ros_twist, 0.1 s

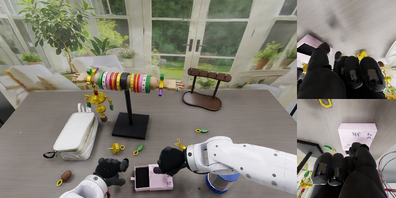R 340 -69 63, -22 13 -97, -50 -86 0, 0, tips -5 -148 198, 1 -144 188, -10 -117 108, 4 -115 106, 15 -113 97. L 338 87 43, 3 -46 -89, 100 6 0, 26, tips -15 140 197, -4 161 185, -8 129 111, 4 125 96, 20 119 86. Camera 87 -21 690, 73 2 -68, 2 -100 -1

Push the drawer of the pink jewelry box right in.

right_twist: {linear: {x: 0.000, y: 0.000, z: 0.000}, angular: {x: 0.00, y: 0.00, z: 0.00}}
right_gripper: {position: 0.000}
right_thumb: {thumb_x: 0.000, thumb_y: 0.000, thumb_z: 0.000}
right_index: {index_x: 0.000, index_y: 0.000, index_z: 0.000}
right_middle: {middle_x: 0.000, middle_y: 0.000, middle_z: 0.000}
right_ring: {ring_x: 0.000, ring_y: 0.000, ring_z: 0.000}
right_little: {little_x: 0.000, little_y: 0.000, little_z: 0.000}
left_twist: {linear: {x: -0.009, y: 0.004, z: -0.022}, angular: {x: 0.00, y: 0.00, z: 0.00}}
left_gripper: {position: 0.024}
left_thumb: {thumb_x: 0.000, thumb_y: 0.000, thumb_z: 0.000}
left_index: {index_x: 0.000, index_y: 0.000, index_z: 0.000}
left_middle: {middle_x: 0.000, middle_y: 0.000, middle_z: 0.000}
left_ring: {ring_x: 0.000, ring_y: 0.000, ring_z: 0.000}
left_little: {little_x: 0.000, little_y: 0.000, little_z: 0.000}
